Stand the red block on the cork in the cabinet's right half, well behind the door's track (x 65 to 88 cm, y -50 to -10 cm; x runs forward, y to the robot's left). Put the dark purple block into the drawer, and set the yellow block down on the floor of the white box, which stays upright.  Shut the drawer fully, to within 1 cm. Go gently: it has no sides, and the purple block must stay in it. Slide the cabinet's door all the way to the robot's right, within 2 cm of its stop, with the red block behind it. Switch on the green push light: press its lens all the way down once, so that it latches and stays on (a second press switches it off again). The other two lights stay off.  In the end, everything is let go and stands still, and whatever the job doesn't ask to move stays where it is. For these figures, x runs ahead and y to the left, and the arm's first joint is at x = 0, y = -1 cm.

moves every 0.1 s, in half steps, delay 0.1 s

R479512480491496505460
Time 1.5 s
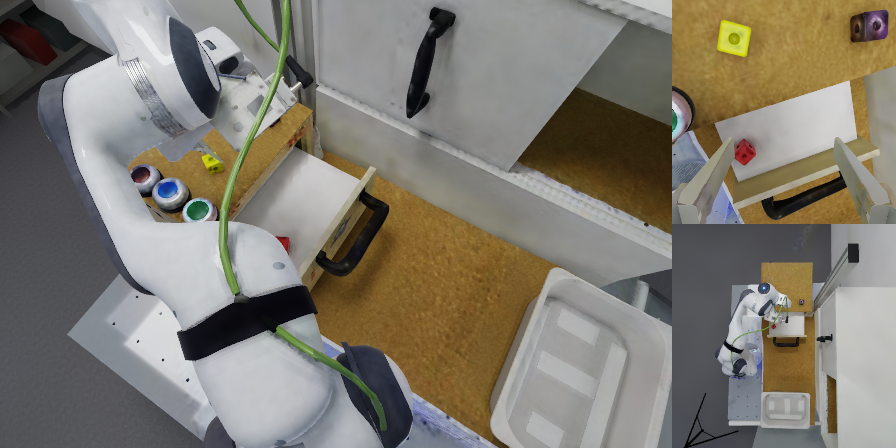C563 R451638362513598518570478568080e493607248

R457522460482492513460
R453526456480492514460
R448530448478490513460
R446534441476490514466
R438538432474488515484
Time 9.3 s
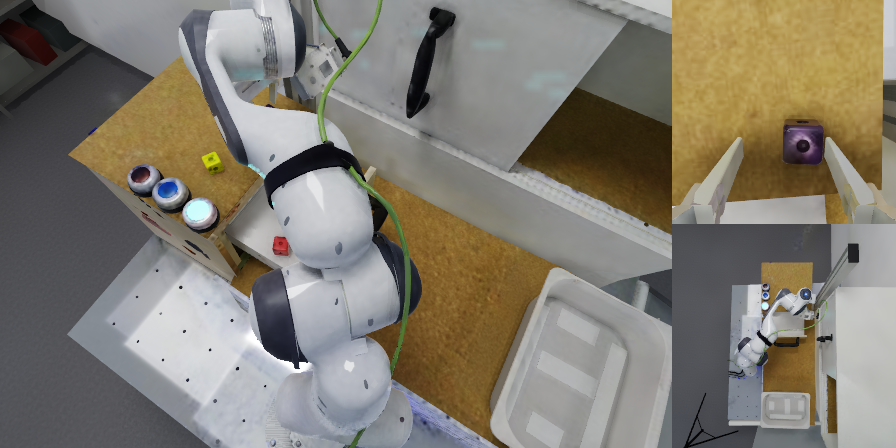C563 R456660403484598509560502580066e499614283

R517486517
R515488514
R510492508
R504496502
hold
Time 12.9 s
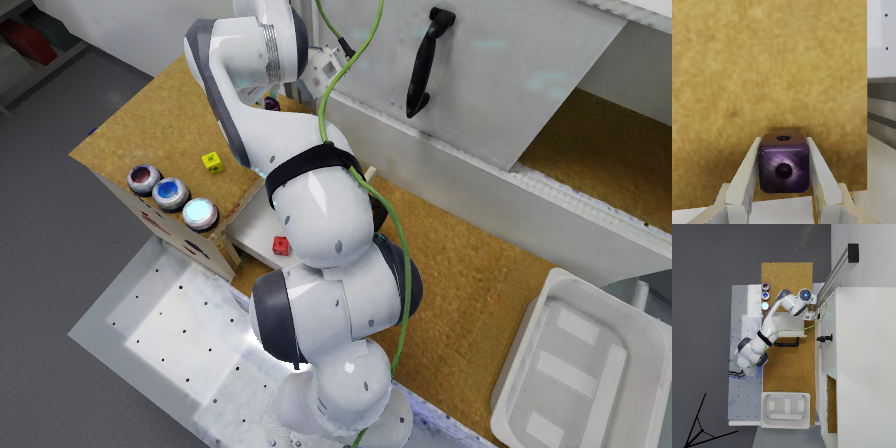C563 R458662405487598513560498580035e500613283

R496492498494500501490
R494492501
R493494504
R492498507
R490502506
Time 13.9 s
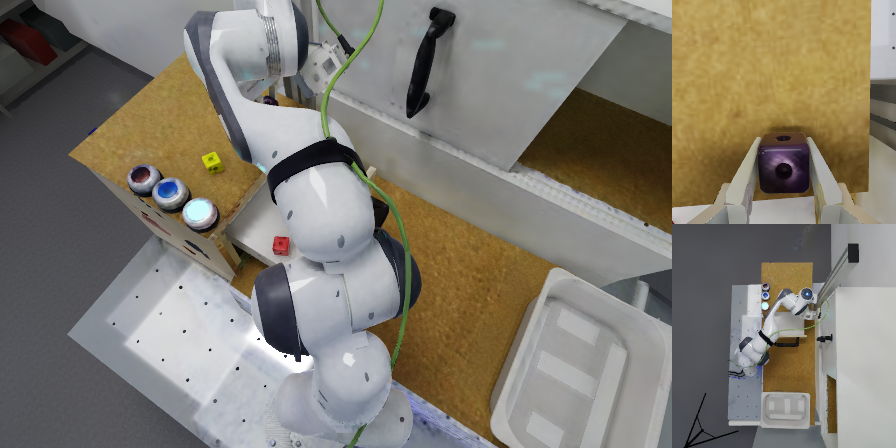C563 R458661405486599510559500581035e500614285

R502498496
R502498496
hold
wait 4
R514502468
R523504442500502500490
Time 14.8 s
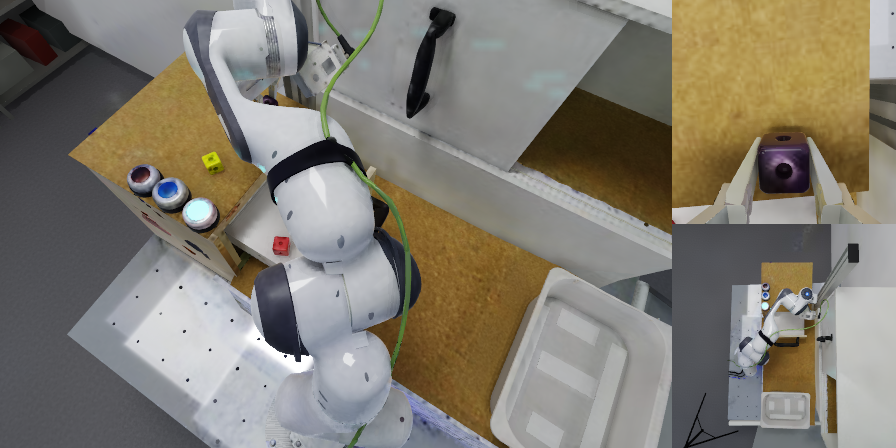C563 R458661405486599510560500580035e500614284

R536506416500504500490
R538506424
R544508418505502497490
R547512416507502496490
R549516410508502498490
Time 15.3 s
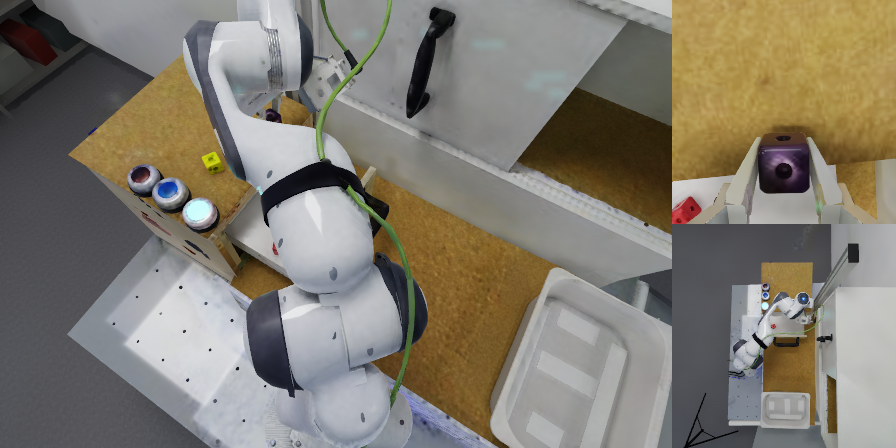C563 R461660393485599507562503578035e499610273

R543516428508502498490
R543522428509502499490
R544526425509502499490
R547532418509502499490
R541528436508502498490
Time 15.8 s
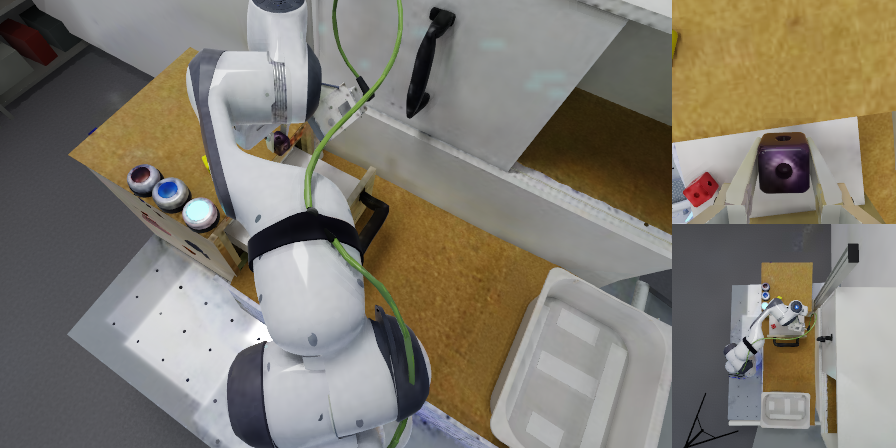C563 R466662379486599507564504577035e497607257

R535546446511502498490
R530564456511502498490
R524566469509500499490
R521580480509500499490
R516588492509498499490
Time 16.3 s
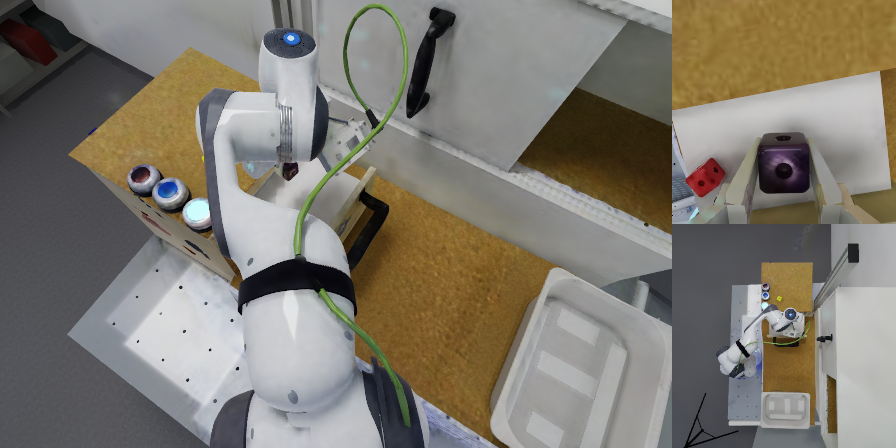C563 R471671369487599508567503574035e495607245

R513594502509498499490
R509578504509498499490
R505570504506496499490
R500560504508496498490
R498552508509494499490
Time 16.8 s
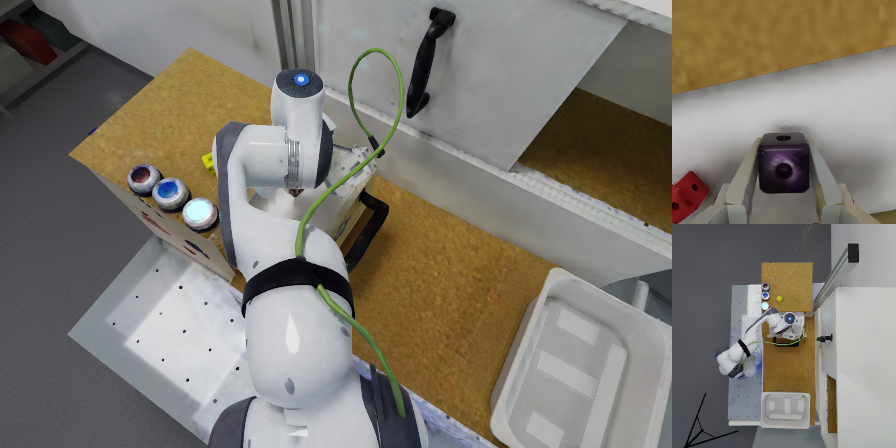C563 R473685367487599508568503573035e495607243

R496548509509494499490
R495542510507494500490
R496534512507494500490
R494530513507494500490
R493522516507494500490
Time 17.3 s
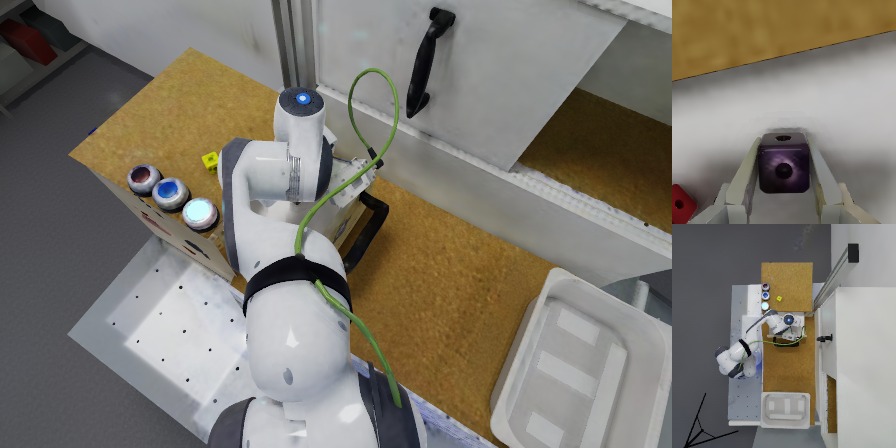C563 R473693366487599509568502573035e494607244

R493522516506494499490
R492522514506494499490
R493520516504494500490
R493520516504494500490
R493518516507494500490
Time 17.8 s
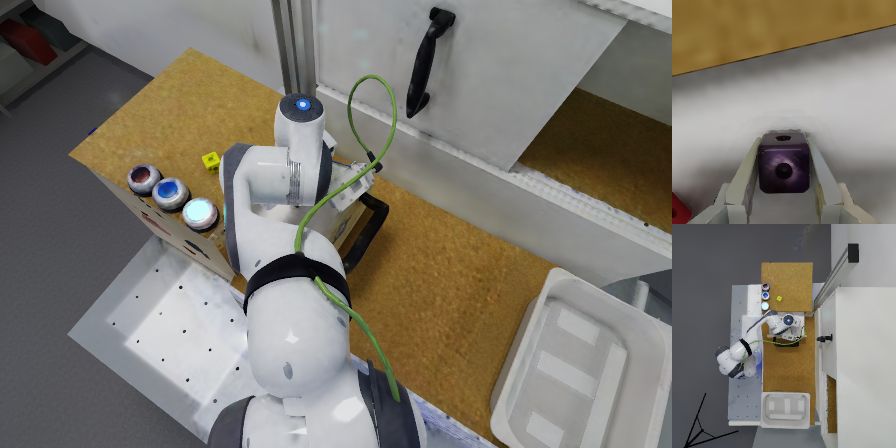C563 R473695366487599509568502573035e494607244

R493514516507494500490
R493512516507494500490
R492508514506494499490
R492506514507494500490
R492506514506494499490
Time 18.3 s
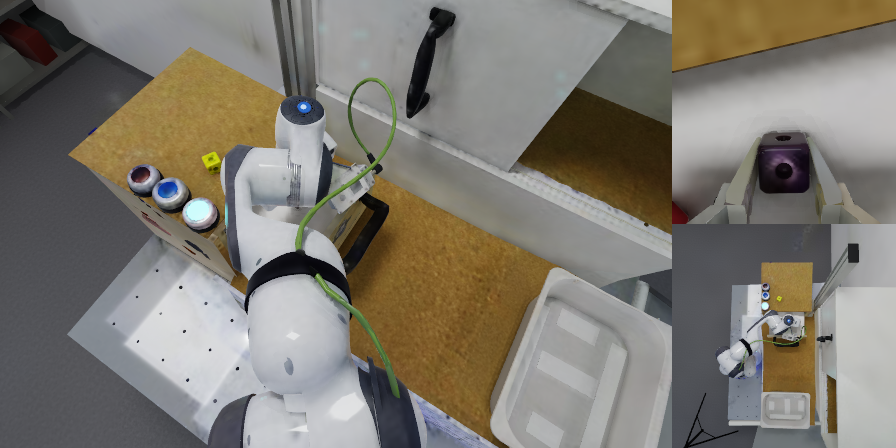C563 R473697366487599509569502573035e495607245

R495506515506494499490
R496506512504494500490
R498506508
R499504505
hold
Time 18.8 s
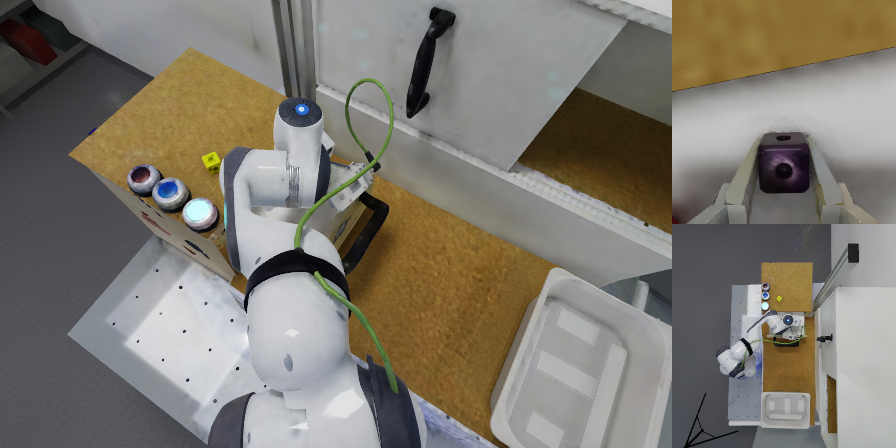C563 R472697368487599511567500575035e495607245

hold
hold
hold
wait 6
R502498499500500500531
R502498499500500500531
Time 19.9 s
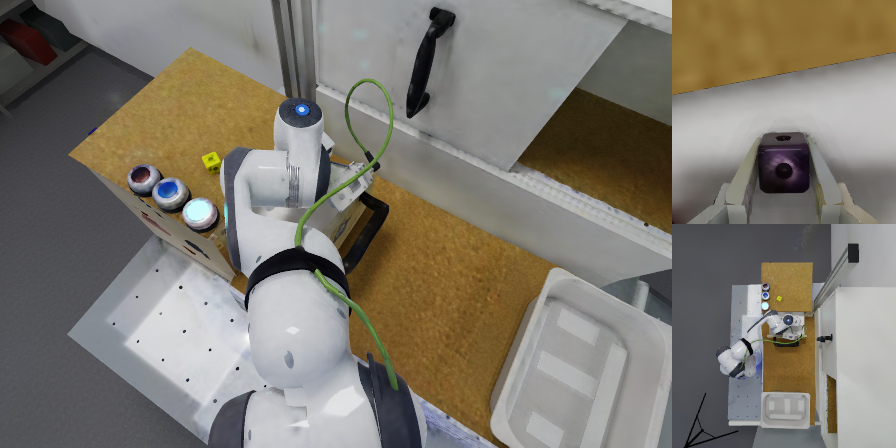C563 R472698368487598511566500575037e495607245

R502498499500500500527
R502498499500500500507
hold
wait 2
R503450493
R506402487
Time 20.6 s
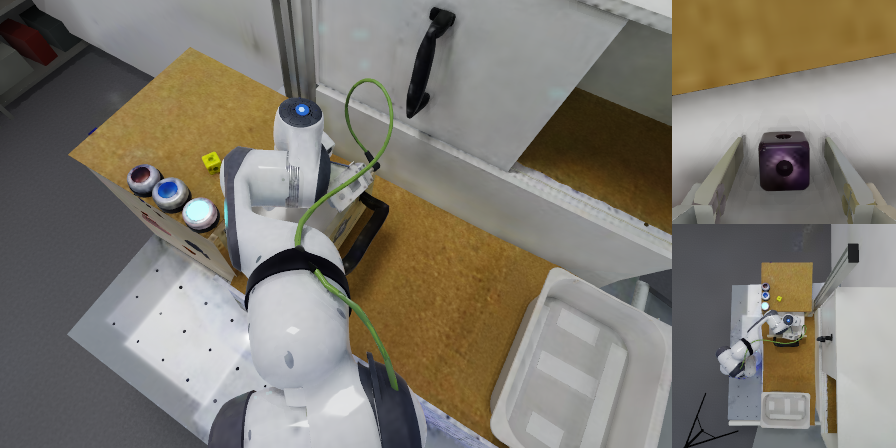C563 R472697369487598512566500575065e495607245

R505396474500504500500
R503406463500508500500
R500440449504524502500
R494470440506540506500
R492494428509550507500
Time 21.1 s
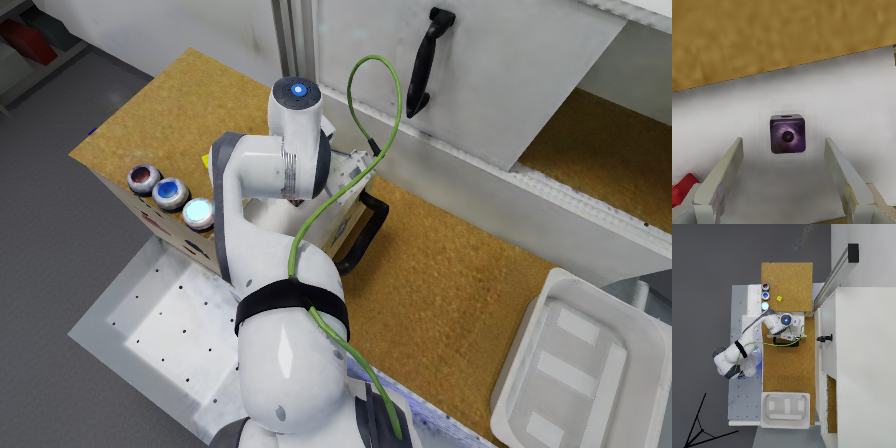C563 R472682366487598516570498572065e493608237

R492510416510556505500
R490518413514558503500
R489520411516560504500
R491522412518560503500
R494522413519560505500
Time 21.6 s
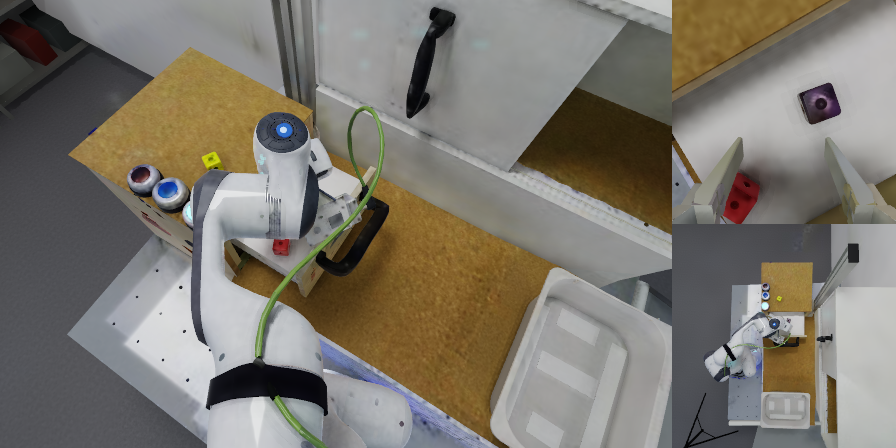C563 R469681354489596524588499547065e489614220

R498522415521560504500
R499522421518556503500
R504518437517546501500
R504516449514540501500
R506514459513534502500
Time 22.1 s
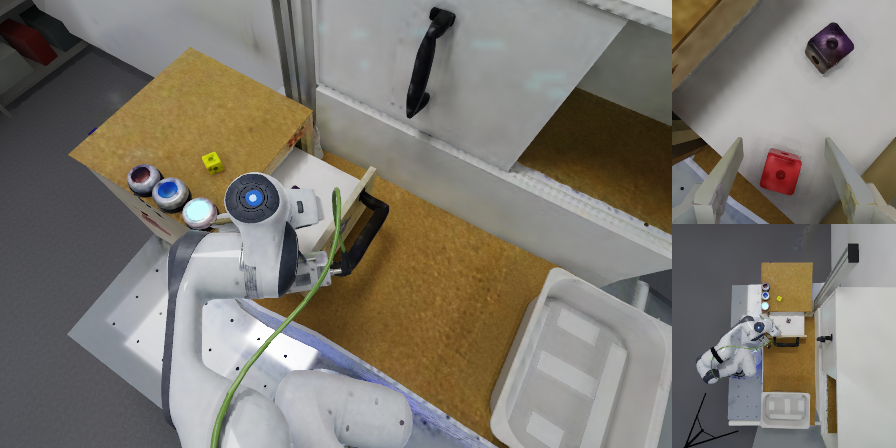C563 R467683341496594535598498518065e483626200

R504514465511530503500
R502514468508526502500
R501514471507522503500
R499512475505520501500
R499512475504518502500
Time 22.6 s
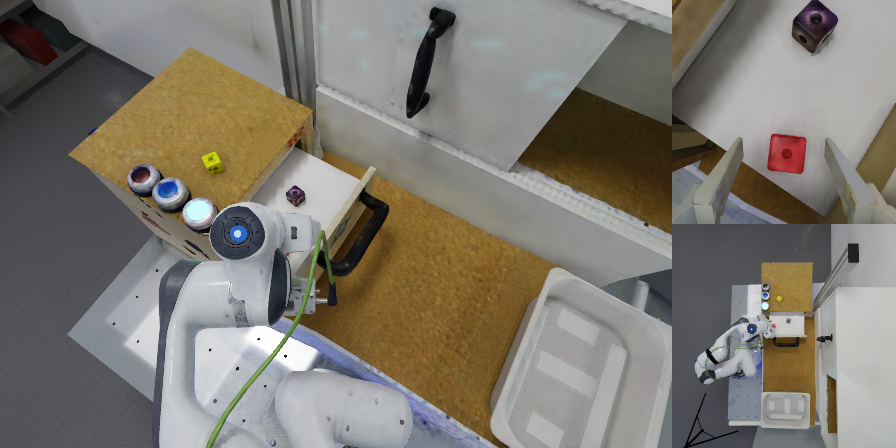C563 R467684336500591541600499503065e481635191

R499514475503518501500
R499514475503516501500
R500514477500512500500
R500512481498510501500
R501512486498508501500
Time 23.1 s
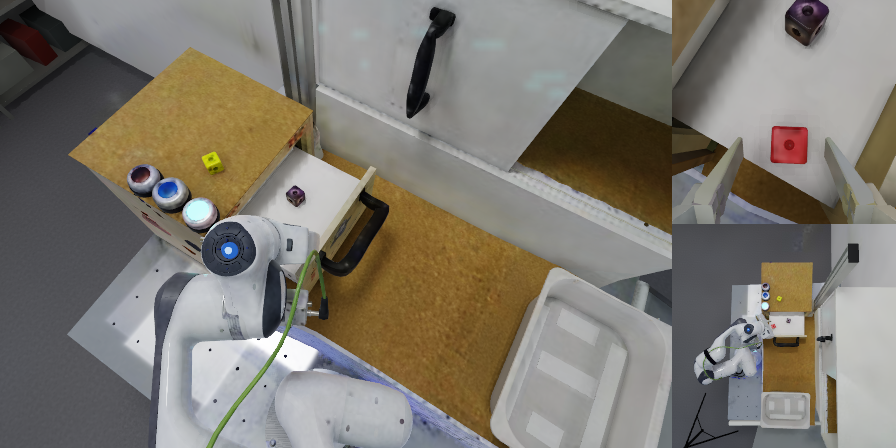C563 R466685334502590543600500496065e481639188

R500512488498506501500
R500512488497506499500
R500512488
R500510488
R500506493
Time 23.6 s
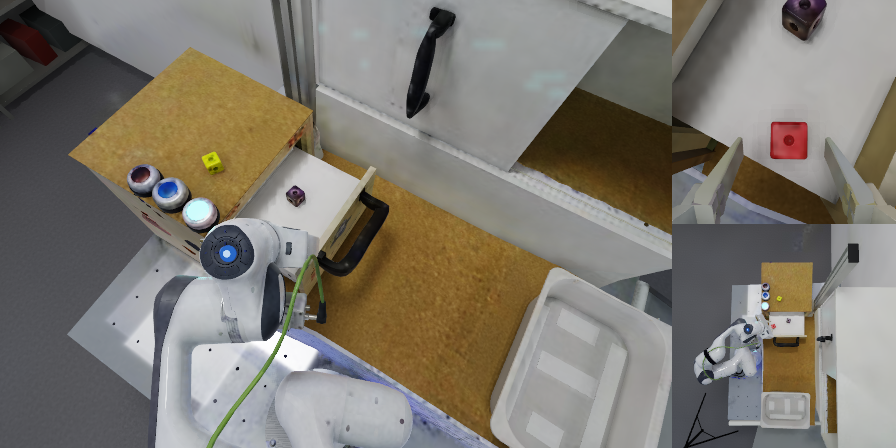C563 R466686333503590543600500494065e480641187

R502502496
hold
hold
hold
hold
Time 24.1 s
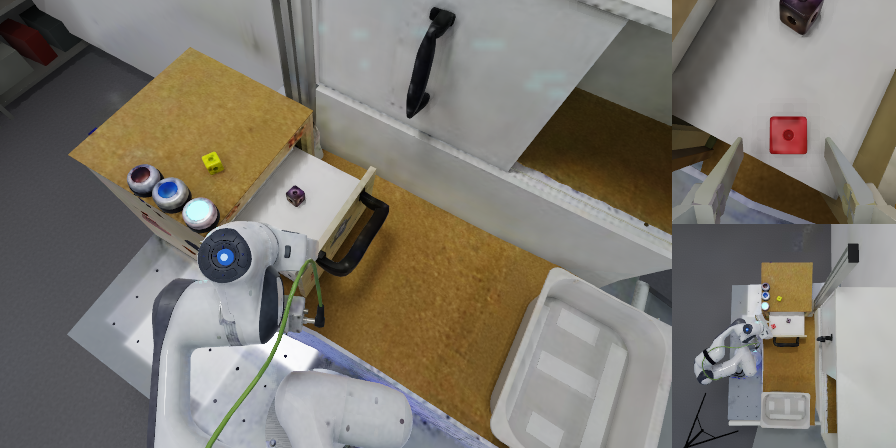C563 R466686332504590543600499492065e480642186

hold
R501528509
R500558516
R501558518
R503552521
R502538522
R496526521
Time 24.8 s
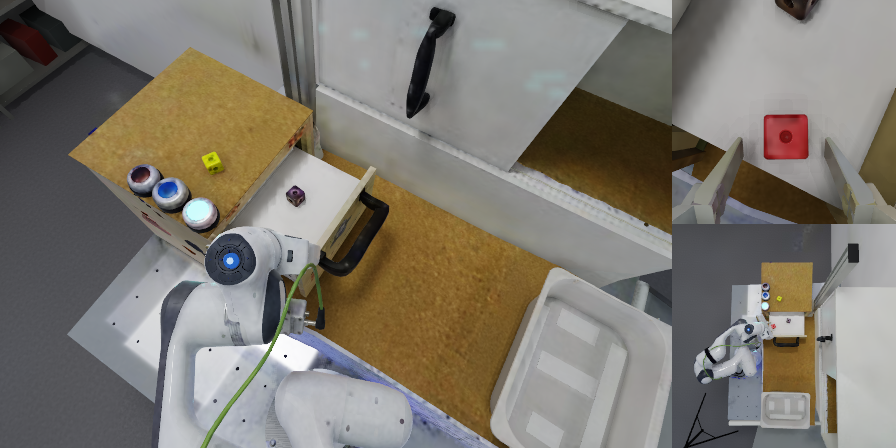C563 R467694332505591541600499491065e479642187

R493520520
R492516519
R493512516
R493508516501496502460
R492506514501496502460e497488511
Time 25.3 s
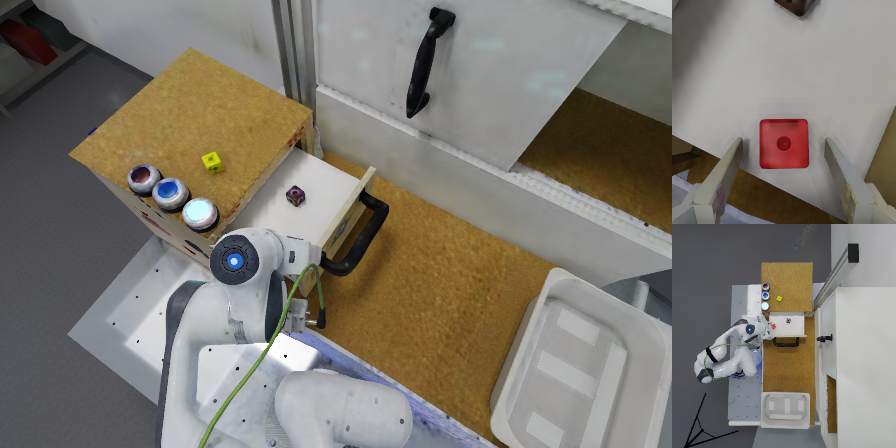C563 R467696333505591541600499491058e479640188

R492504514503496501460e497488511
R495504515503494501466
R498504513502496499466
R499502510500496500466
R500458496
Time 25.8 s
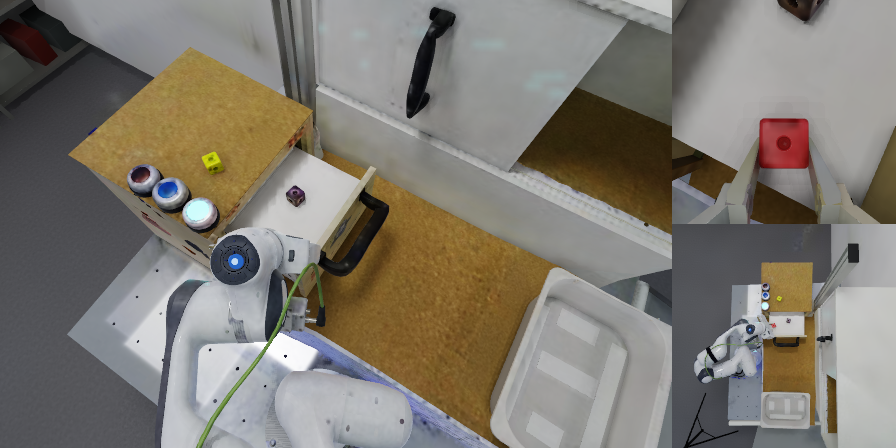C563 R467697334504590543600500492034e479640188

R499412482
R499414479
R502426480
R508456481
R512476481
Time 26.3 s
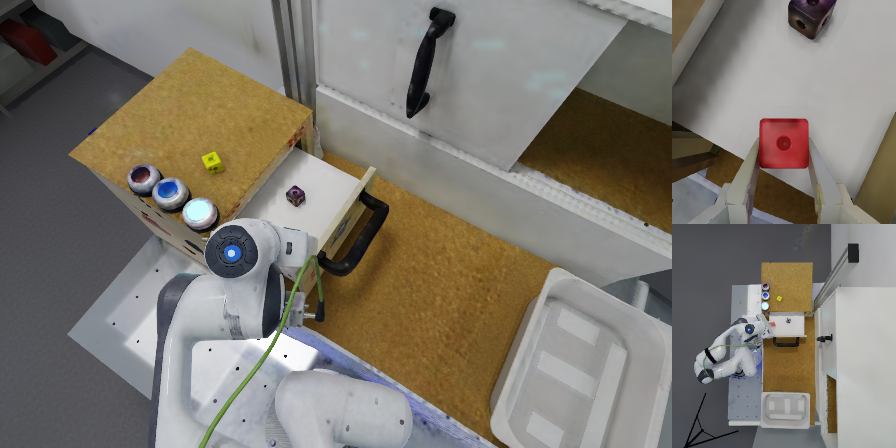C563 R465688334501590543600502494034e479640188

R515484482497502495490
R516484484499502494490
R512484486
R507488489
R503492493
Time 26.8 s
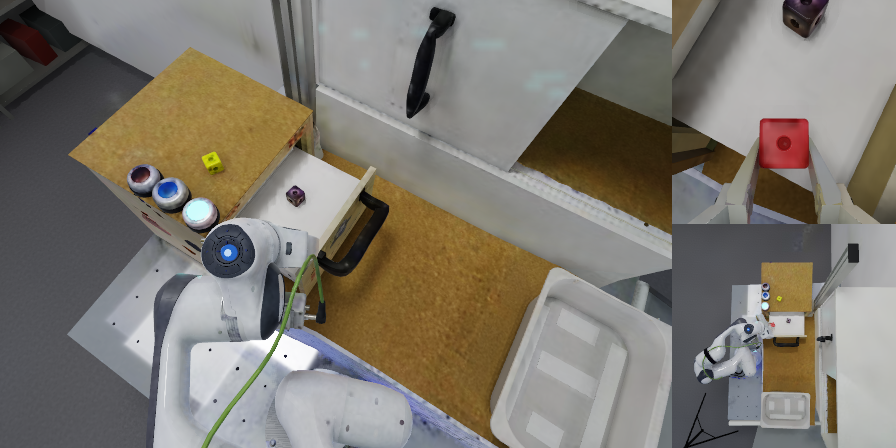C563 R466686333503591542600500494034e479641187

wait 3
R499504503
R498504501
R498504501
R498504501
R498504501
R498504501
R498504501
R526468485498504501490
R556430469500508500490
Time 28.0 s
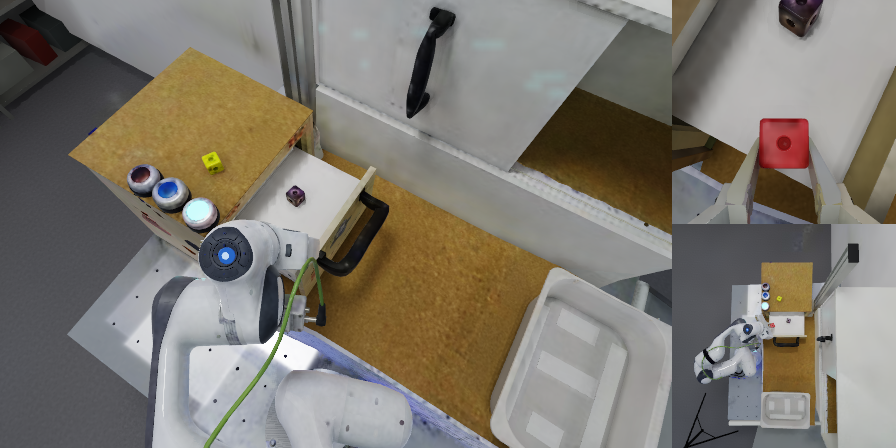C563 R467685332504590542600499493034e479643186

R591404464503512501490
R611390464507516500490
R613414479506514499490
R607442492505512497490
R601464505504510495490
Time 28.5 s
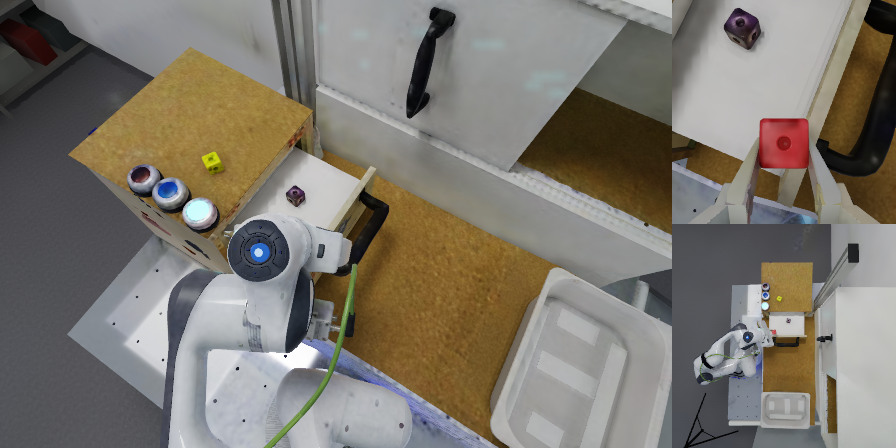C563 R484671328506590542599501483034e478645185

R574478507501506495490
R574484514502504496490
R574486523501504497490
R586488530501504497490
R571488532
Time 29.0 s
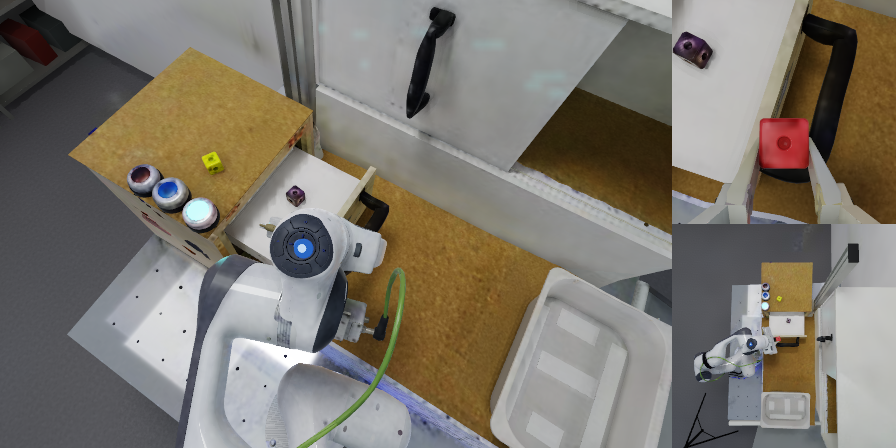C563 R499668328511590542597500475034e474644187

R575488536503502498490
R579488541503502498490
R589486543505504497490
R574488537
R576488538502502496490
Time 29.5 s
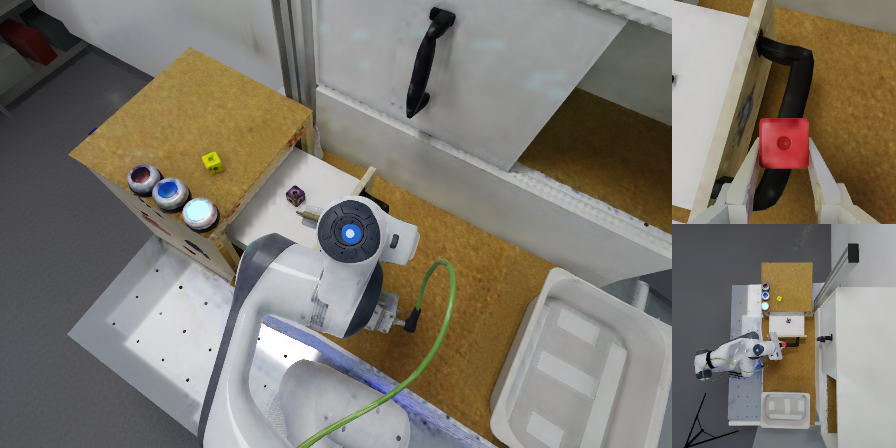C563 R514667332513590542595500470034e472637194

R579488539502502496490
R589486543502504496490
R574486537
R579486539502502496490
R582486539504502495490
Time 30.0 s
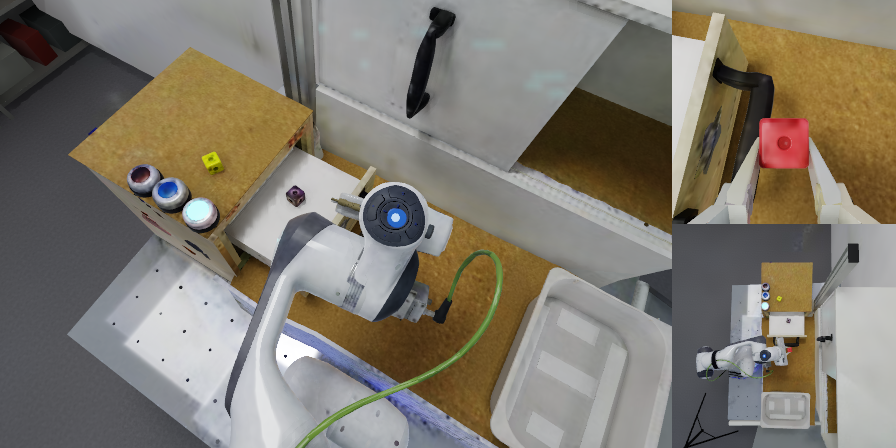C563 R528666337515590542594500465034e472630201

R592486540504504495490
R575488536
R579488534502504496490
R583486534502504496490
R593484535504504495490
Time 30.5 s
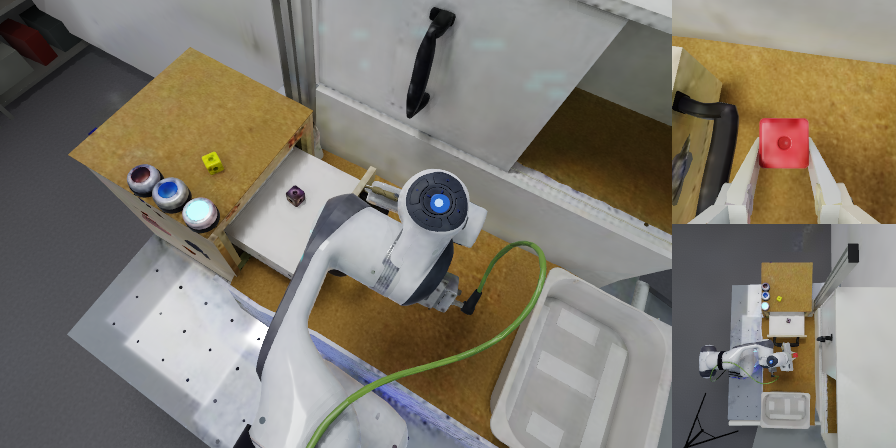C563 R543666341518589541592500460034e474623210

R579486530504502495490
R581486531504502495490
R585486528502504496490
R594484528504504495490
R578486525503502493490
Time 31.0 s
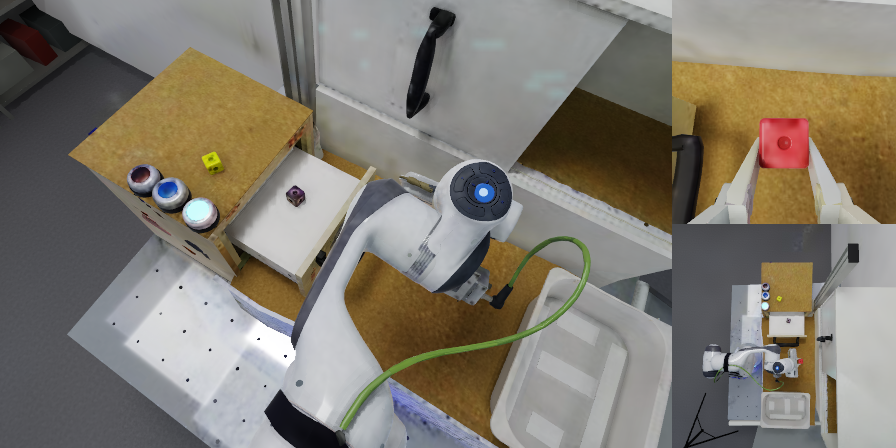C563 R558665343520589541589501455034e478617218

R582486523503502493490
R586486523501504495490
R594484521504504495490
R580484520504502495490
R583484518504502495490
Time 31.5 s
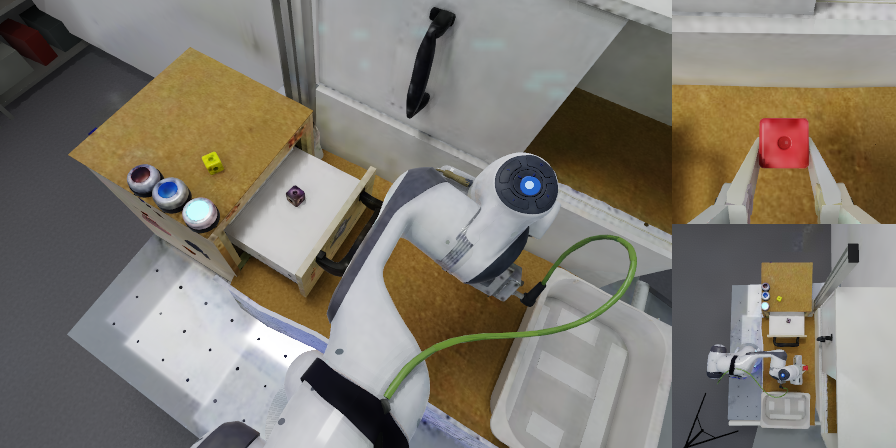C563 R573663345523589540586501449034e484612226

R586484516501502495490
R595482515503504493490
R579484515503502493490
R583484513503502493490
R586484511501504495490
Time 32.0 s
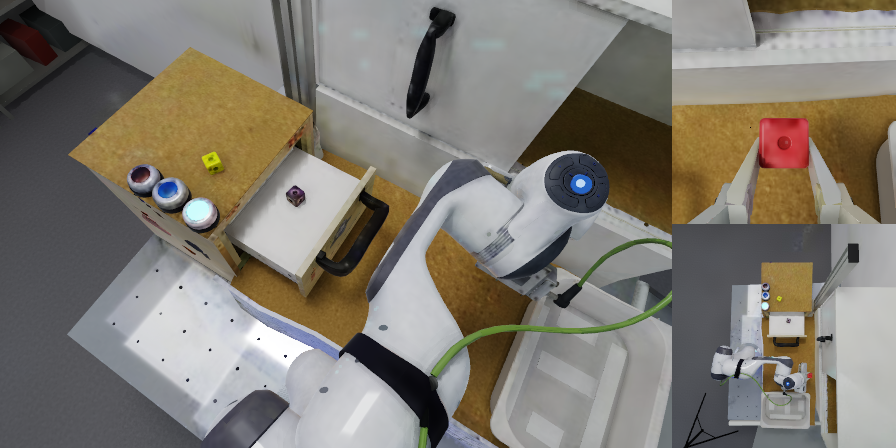C563 R588662344525588540583501445034e490609233

R596482508503504493490
R581484510503502493490
R583484511503502493490
R585484514503504493490
R594482513503504493490
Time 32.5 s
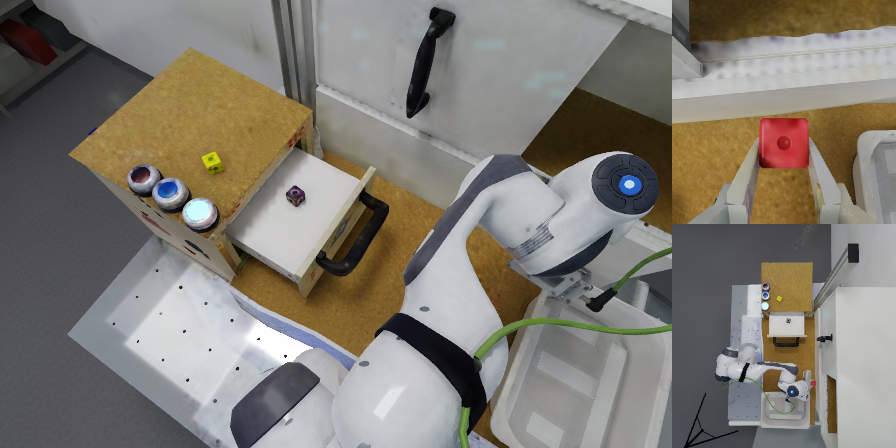C563 R603661342528588539580501440034e496607239

R579484515501502495490
R583488525501502495490
R585490537
R592490545502502496490
R578490544
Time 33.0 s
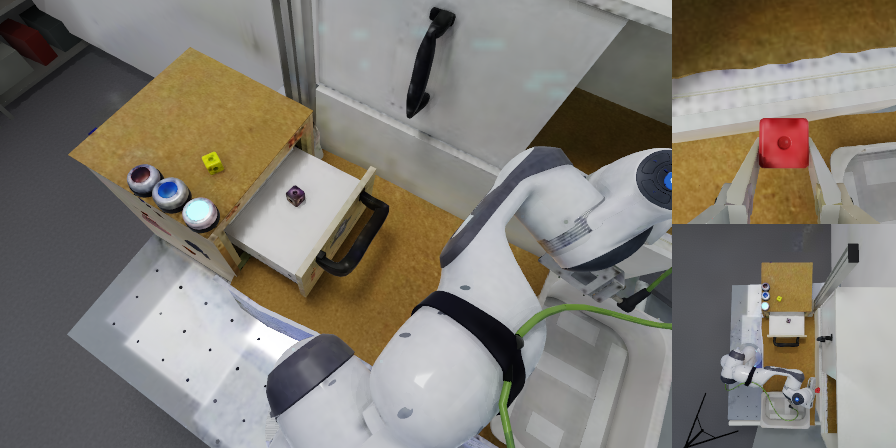C563 R618660343530588537577501436034e504606246

R576494557
R572496569502496499490
R574498581
R560498573501494502490
R558504577499494503490
